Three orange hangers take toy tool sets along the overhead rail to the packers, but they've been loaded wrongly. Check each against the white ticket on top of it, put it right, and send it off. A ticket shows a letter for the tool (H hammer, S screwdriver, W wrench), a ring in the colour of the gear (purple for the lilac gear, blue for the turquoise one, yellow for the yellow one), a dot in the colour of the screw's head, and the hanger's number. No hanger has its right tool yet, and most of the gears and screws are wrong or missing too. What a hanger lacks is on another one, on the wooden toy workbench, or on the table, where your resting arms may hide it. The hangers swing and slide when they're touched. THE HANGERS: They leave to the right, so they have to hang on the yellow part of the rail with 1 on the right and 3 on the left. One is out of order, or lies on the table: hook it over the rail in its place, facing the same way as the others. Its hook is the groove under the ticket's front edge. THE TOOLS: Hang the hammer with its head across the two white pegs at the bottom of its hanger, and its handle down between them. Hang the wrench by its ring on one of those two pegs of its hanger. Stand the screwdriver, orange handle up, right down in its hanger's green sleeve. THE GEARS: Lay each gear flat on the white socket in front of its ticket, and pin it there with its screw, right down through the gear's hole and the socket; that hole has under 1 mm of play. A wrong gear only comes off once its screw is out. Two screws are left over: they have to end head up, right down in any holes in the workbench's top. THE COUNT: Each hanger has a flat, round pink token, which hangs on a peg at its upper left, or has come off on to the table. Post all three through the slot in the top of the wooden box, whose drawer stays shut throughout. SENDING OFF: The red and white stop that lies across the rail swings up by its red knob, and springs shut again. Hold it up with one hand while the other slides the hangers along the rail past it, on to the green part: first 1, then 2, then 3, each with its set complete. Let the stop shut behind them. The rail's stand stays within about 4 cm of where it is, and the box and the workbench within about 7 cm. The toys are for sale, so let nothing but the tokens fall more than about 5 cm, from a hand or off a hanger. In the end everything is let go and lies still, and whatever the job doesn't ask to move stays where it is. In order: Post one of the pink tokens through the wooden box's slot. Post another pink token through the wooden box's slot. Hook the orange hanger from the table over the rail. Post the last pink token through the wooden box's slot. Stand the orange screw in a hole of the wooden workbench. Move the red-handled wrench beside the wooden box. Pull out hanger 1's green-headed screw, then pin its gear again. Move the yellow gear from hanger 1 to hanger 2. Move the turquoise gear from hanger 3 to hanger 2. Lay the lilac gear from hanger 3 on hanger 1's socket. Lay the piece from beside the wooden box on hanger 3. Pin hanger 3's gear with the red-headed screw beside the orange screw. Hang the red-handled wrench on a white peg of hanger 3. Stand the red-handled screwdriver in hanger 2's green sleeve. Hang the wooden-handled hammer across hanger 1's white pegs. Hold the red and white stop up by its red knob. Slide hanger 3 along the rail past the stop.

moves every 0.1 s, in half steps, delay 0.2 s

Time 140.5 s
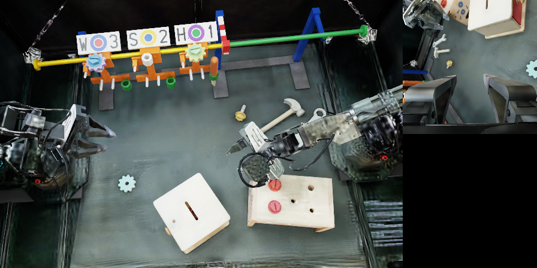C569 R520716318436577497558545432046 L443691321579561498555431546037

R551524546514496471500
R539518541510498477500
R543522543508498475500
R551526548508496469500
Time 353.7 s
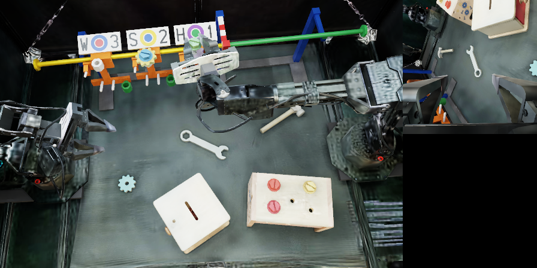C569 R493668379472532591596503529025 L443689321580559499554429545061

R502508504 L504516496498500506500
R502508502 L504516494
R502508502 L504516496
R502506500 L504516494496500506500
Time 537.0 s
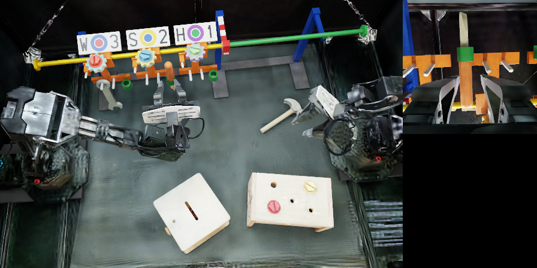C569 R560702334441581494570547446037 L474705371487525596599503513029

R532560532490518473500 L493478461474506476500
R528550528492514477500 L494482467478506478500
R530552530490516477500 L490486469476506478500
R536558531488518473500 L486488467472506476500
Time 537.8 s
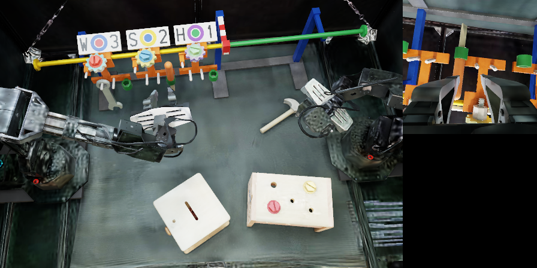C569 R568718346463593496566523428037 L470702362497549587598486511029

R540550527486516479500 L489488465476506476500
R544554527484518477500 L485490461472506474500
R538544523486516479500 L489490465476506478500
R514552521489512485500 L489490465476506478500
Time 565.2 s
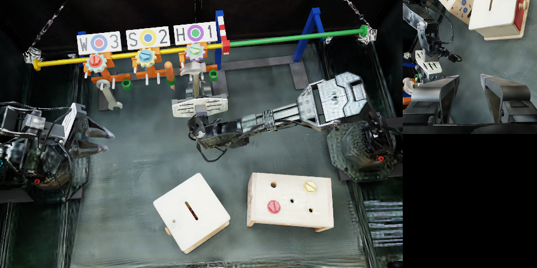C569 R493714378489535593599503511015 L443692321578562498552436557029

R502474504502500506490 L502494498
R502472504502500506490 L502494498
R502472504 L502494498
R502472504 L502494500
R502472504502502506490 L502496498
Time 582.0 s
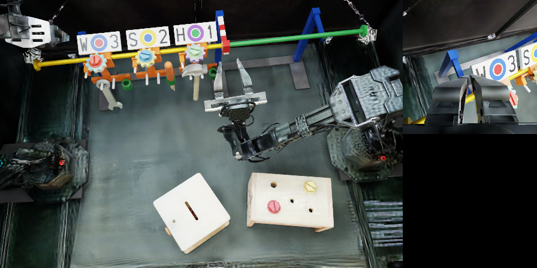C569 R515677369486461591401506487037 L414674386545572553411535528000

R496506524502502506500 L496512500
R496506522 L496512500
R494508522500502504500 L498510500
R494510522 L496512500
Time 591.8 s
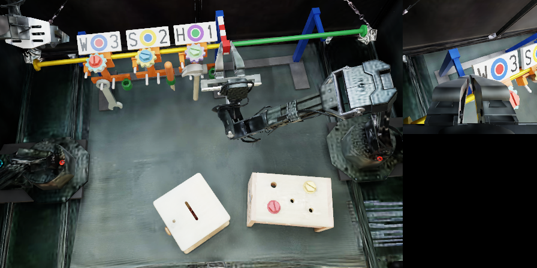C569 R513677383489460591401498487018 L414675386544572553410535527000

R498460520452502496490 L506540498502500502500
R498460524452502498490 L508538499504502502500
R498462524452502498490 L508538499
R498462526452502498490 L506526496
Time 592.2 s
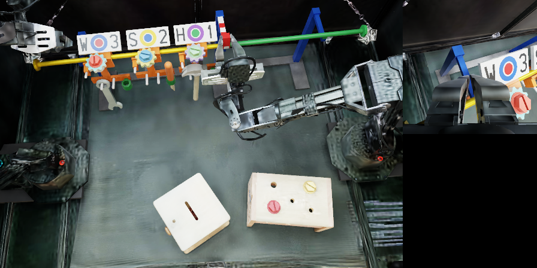C569 R513672385487486598401499487018 L414682387543572554410535526000

R498466528452502496490 L504514496
R496468530450500498490 L506504494
R495470534450500498490 L504504494
R495474536452500496490 L504502494
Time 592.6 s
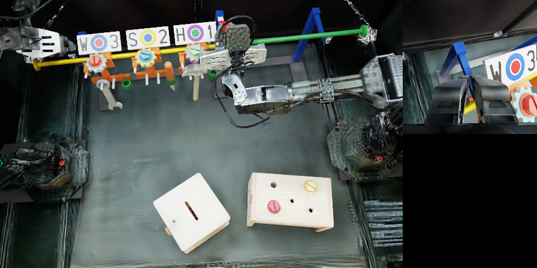C569 R513666390487515598401499487018 L414685387543572554410535526000

R495474536452502498490 L504504496
R495480536454502499490 L504502496
R494484530460502499490 L502502496
R496486526468502500490 L502502496
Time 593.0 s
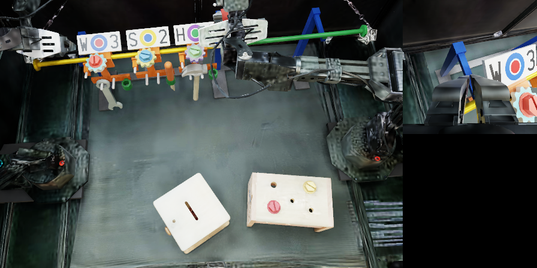C569 R512662395488542590401499487018 L414685387543572554410535526000

R497492516480502500490 L504502496
R497494514484500501490 L504502496
R495494514484500501490 L502502496
R497494516482500501490 L502502496
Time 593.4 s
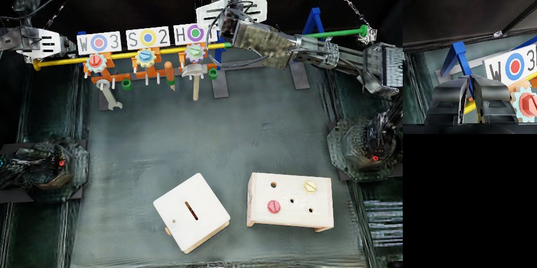C569 R512660399489555583401498487018 L414685387543572554410535526000

R495494516480500500490 L502502496
R497492518480500500490 L504502496
R497494512486502501490 L504502496
R496496506492500501490 L504502496
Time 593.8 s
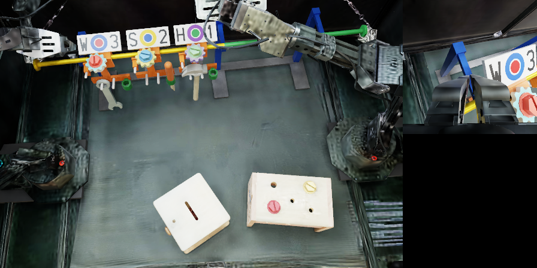C569 R511659401489563577401498487018 L414685387543572554410535526000

R496498502 L502502496
L504502496
L502502496
L504504496
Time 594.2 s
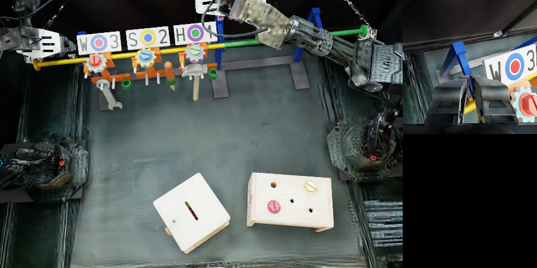C569 R511659402489565575401498488018 L414685387543572554410535526000

R496498500 L502502496
L504502496
R496498498 L502502496
L502504494
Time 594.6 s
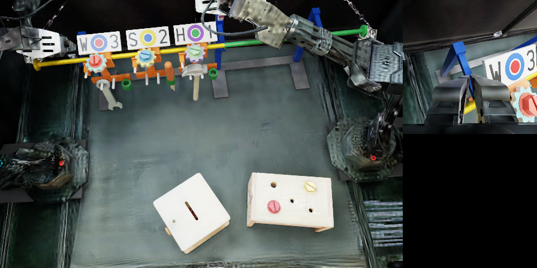C569 R511659402489566574401498488018 L414685387543572554410535526000

L504504494
L504502496
L502502496
L502502496
L504504496
L504502496
L502502496
L502502496
L504502496
L504502496
L502504496
L504502496
L504502496
L502502496
L502502496
L504502496
L512502497
L520502496502504500500
L530502496
L532502496
L542504497498498498500
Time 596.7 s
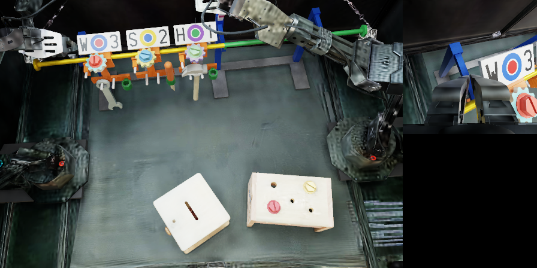C569 R511659402489566574401497488018 L417685387544571555410534527000

L550504498496496496500
L562502497496496496500
L568498497496496494500
L574492502498496494500
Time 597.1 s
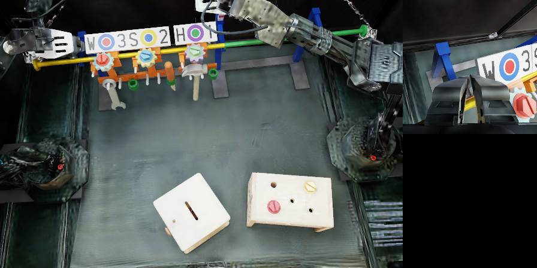C569 R511659402489566574401497488018 L424686387543572555410537522000

L578492504498496494500
L580490504498498494500
L580488504499498492500
L576486506499496492500
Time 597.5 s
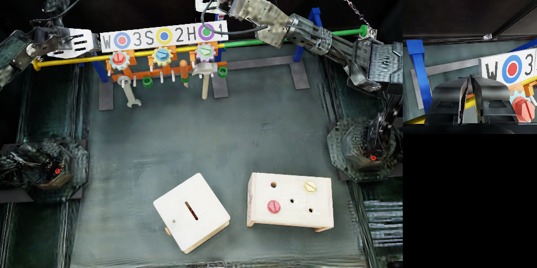C569 R511659402489566574401497488018 L435687388542573554410541515000

L578486504499496492500
L580486502499496492500
L578484504501494490500
L580482504503490488500
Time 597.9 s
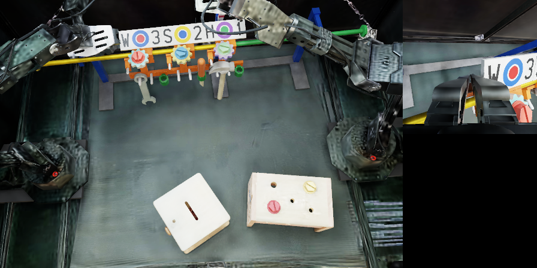C569 R511659402489566574401497488018 L447687389542573554411545508000

L578482504507488486500
L578482504509488485500
L580482502509488485500
L580478504511488483500
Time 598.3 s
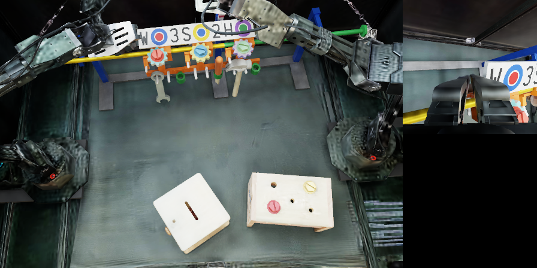C569 R511659402489566574401497488018 L459687391541570558414551499000

L580478502513488483500
L578476502513490483500
L580478500513490483500
L580476500513490483500
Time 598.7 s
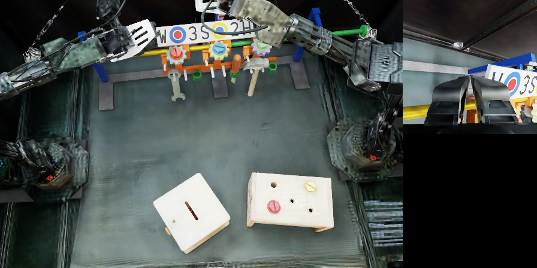C569 R511659402489566574401497488018 L471686393540564565420559491000

L580474500513492483500
L578476498513494483500
L576474498513492483500
L576474498513492483500
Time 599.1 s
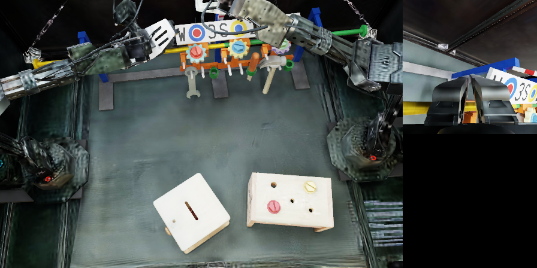C569 R511659402489566574401497488018 L483686395540557572428568486000

L577472496513494483500
L577474496515496487500
L577476494515498489500
L579476490517500491500
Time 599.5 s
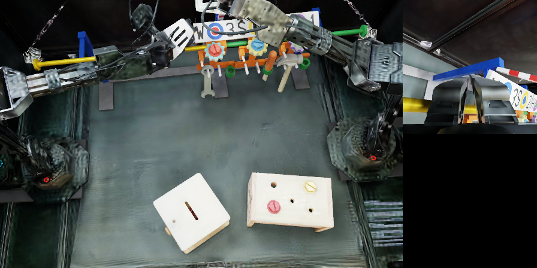C569 R511659402489566574401497488018 L495685397539550577435575485000

L579476490517500491500
L555480486510502495500
L549480484508504497500
L549480486508504497500
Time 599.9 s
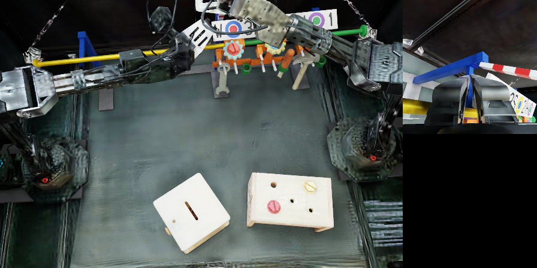C569 R511659402489566574401497488018 L506684399539543582439578488000

L551480484508504495500
L537484483506504496500
L533484482504504496500
L532484480504504498500
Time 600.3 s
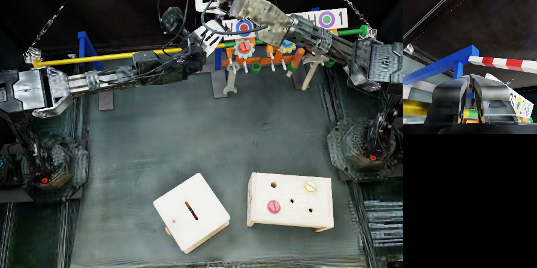C569 R511659402489566574401497488018 L512684400539540583439579490000

L532484478504506498500
L530486480504506498500
L530484480504506498500
L528484480504504498500
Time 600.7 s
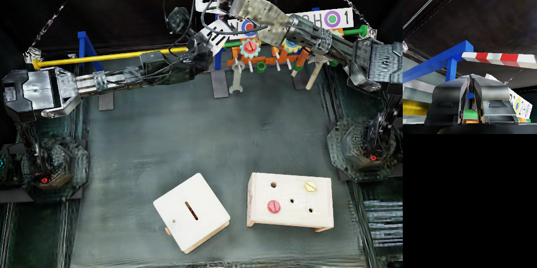C569 R511659402489566574401497488018 L515683400539539584440580490000

L528484478504504498500
L522486480504504498500
L516484477504506500500
L514486477504506500500
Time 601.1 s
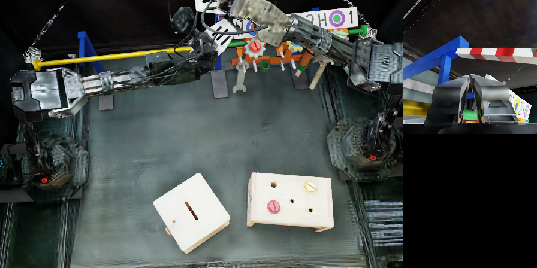C569 R511659402489566574401497488018 L518683401538538584441580491000

L512486477504506500500
L512486477504506500500
L512488477504506500500
L512486475502506498500
L510486479
L512488477502506500500
L510484479
L512490477502506500500
L510486479
L512486477502506498500
L512486477502506500500
L510486479
L512486477504506498500
L502486476
L492486475
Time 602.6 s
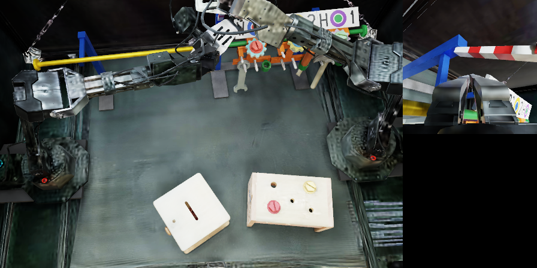C569 R511659402489566574401497488018 L518683401539538584441580491000

L462484473
L436480471
L431480479
L423478484
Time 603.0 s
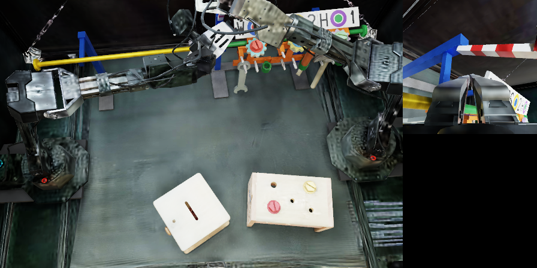C569 R511659402489566574401497488018 L514683398541537583441580493000

L415476486
L419474486
L428468467502510504500
L434464451500516506500
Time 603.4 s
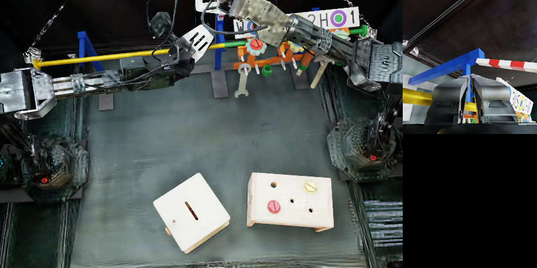C569 R511659402489566574401497488018 L501683396540538583440580492000

L436464441497520508500
L443470432497524508500
L450476424497528508500
L456480424497528508500
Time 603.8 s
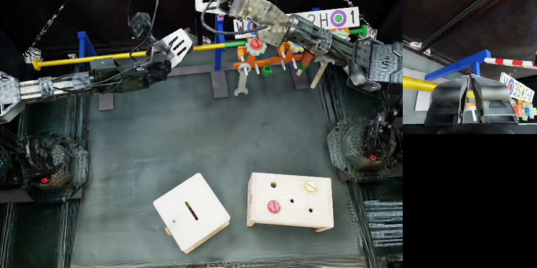C569 R511659402489566574401497488018 L491680388546543577435576497000

R501504490510500501490 L455488426495526508500
R503502482522500502490 L454498424495526508500
R504506474528500502490 L454502420495528508500
R504510470530498500490 L452504422495528508500
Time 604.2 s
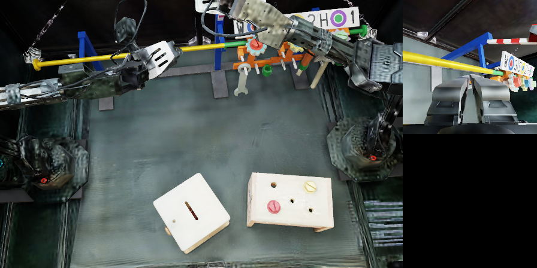C569 R511659402489562578401497489018 L484679375555549568431572504000

R502510470530498500490 L452506422495528508500
R504512472530498500490 L454506422497528508500
R502510478520498500490 L470504448500520504500
R503512480520498500490 L468508447498520504500
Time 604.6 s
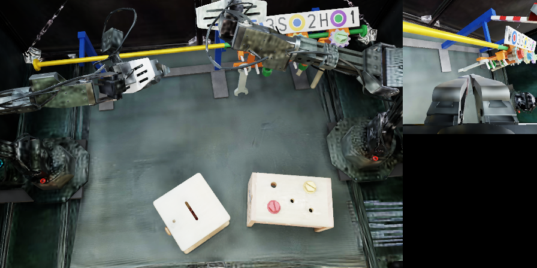C569 R512660398489547588401497489018 L476681362563554556429569514000

R504514476524498500490 L460512439498524506500
R504516474530498500490 L455510428498530506500
R504518472532498500490 L453512426498530506500
R506520474532500500490 L451518426498530506500
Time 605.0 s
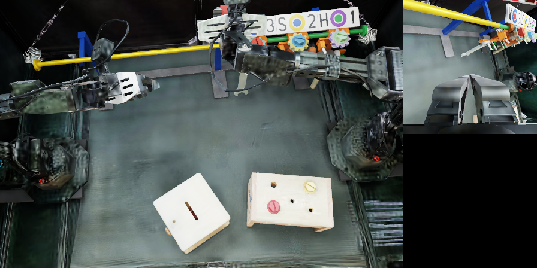C569 R512662395488534593401496489018 L470682352568557546429567522000

R504520474530500500490 L453518430498530506500
R504522476532500498490 L453520432498530506500
R504524476534500499490 L451522430495532508500
R504522478532500498490 L457522435495530508500
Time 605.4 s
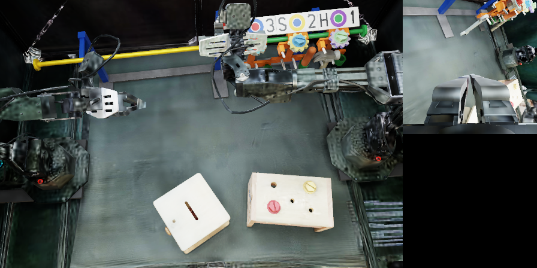C569 R512665391488517598401496488018 L462684340574559532433566532000

R503524480534500499490 L455524436495530508500
R503528480536500499490 L451524432496532506500
R503528482532500498490 L454522440496528506500
R503526486530500496490 L456520449496526502500
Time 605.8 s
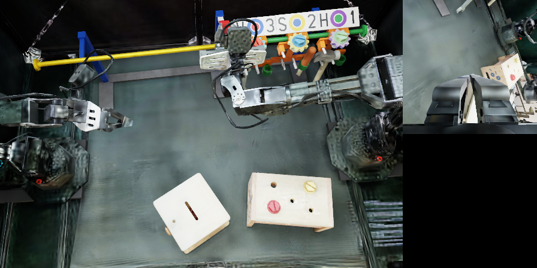C569 R513668388488498599401495488018 L454687329576562517437566542000

R503526488526500496490 L459518457498524502500
R503522490524500496490 L465518461498520500500
R504522494520502496490 L470518468498518502500
R502518494516500495490 L474514474500516502500
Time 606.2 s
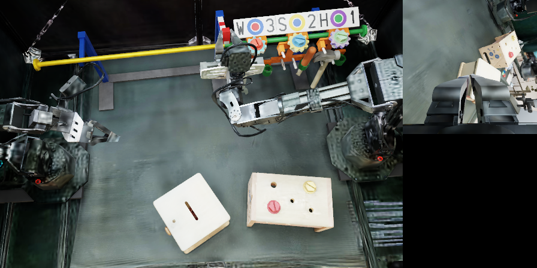C569 R513671386489484598401495488018 L447689321578562504444567548000

R502518494514500495490 L479514480500512502500
R502520494516500495490 L489512489
R502522494518500495490 L494510496
R502524494520500496490 L496510498
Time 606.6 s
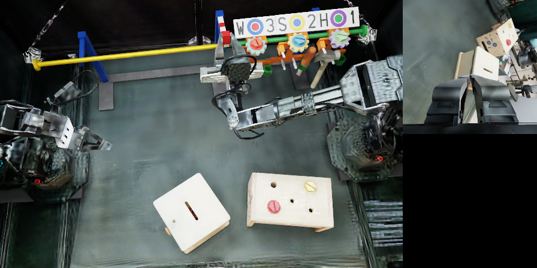C569 R513672385489476597401495488018 L444690317579562498447568551000

R502524494522500496490 L498508498
R502522494522502496490 L498508500
R502516496514500495490 L500508500
R502512500508500495490 L500508500
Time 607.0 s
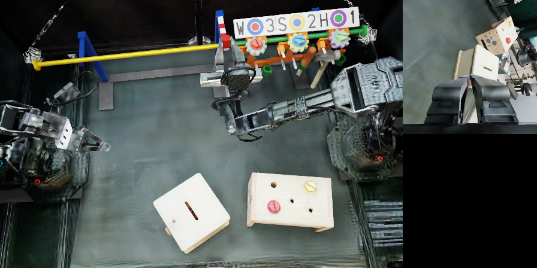C569 R513675384490466594401495488018 L443690317579562498448568551000

R502508500506500494490 L500508500
R504508502504500494490 L500508500
R504508502504500494490 L500508500
R502508502505500492490 L500508500
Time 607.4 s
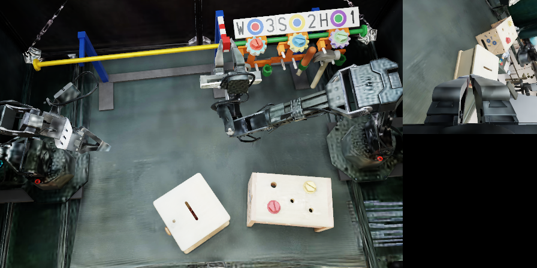C569 R513676384491464593401495488018 L443690317579562497448568551000

R502508502504500494490 L500508500
R502510502505500492490 L500508500
R502506502504500494490 L498508500
R502508502505500492490 L500508500
R502508502505500492490 L500508498
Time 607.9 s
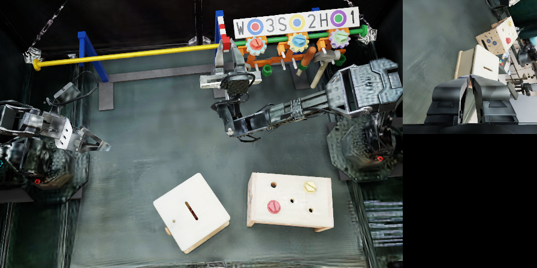C569 R513676384491464593401495488018 L443690317579562498448568551000

R502508502504500494490 L500508500
R502508502504500494490 L500508500
R502508502504500494490 L500508500
R502508502504500494490 L500508498
R502508502504500494490 L500508500
R502508502504500494490 L498510500
R502506502504500494490 L500508500
R502506500504500494490 L500508500
R502508502505500492490 L500506500
R502506502504500494490 L498508500
R502508502505500492490 L500508500
R502508500502500494490 L500508500
R502508502504500494490 L500506500
R502508502504500494490 L500508500
R502506502504500494521 L498510500
R502506500504500494521 L500508500
R504508500502500494516 L500508500
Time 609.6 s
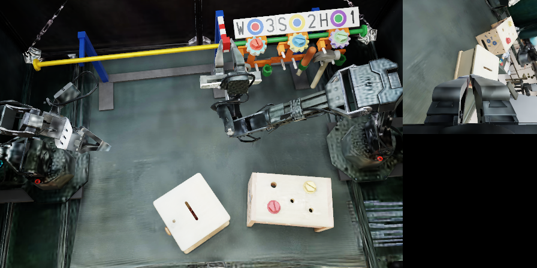C569 R513676384490464593401495488021 L443690317579562498448568551000

R510506505502502494500 L498510500
R511504509502504496500 L500506500
R515504509504506496500 L500508500
R514502507504504496500 L500508500
